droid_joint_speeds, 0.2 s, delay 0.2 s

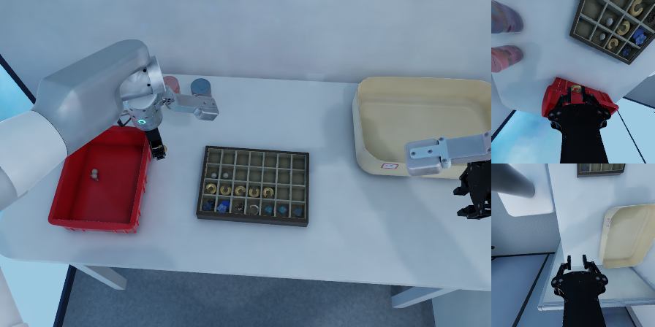R joints 150 52 -146 -101 36 29 80, 383 -294 269, 0 -1 -100, 100 2 0, 30. L joints -103 33 118 -70 -36 50 -61, 518 263 105, 4 6 -100, -92 -40 -6, 23. Camera 122 37 862, 45 4 -89, 9 -100 0

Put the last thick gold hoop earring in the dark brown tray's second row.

[0.00, 0.00, 0.00, 0.00, 0.00, 0.00, 0.00, 0.58, 0.30, -0.83, -0.30, 0.28, 0.43, -0.32, -0.28, 0.74]
